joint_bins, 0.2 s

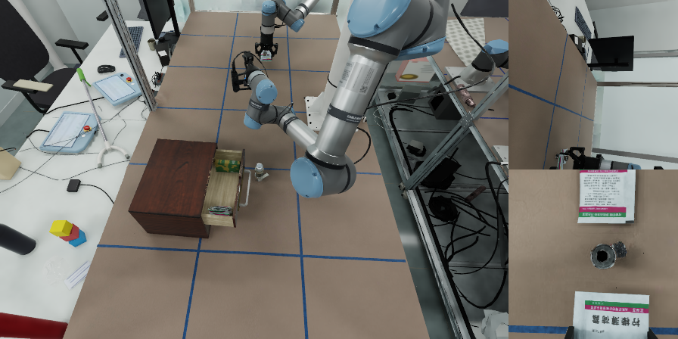R joints 37 -94 113 -70 115 151, 361 -424 60, 0 1 -100, -100 2 0, 69. L joints -36 -114 -96 -180 -102 -112, 458 68 327, 31 -91 -26, 8 -25 97, 88. Camera 383 1111 1008, 2 -58 -82, -100 -4 0

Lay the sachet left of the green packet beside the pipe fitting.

125 130 119 135 126 131 84 128 128 128 128 128 128 254
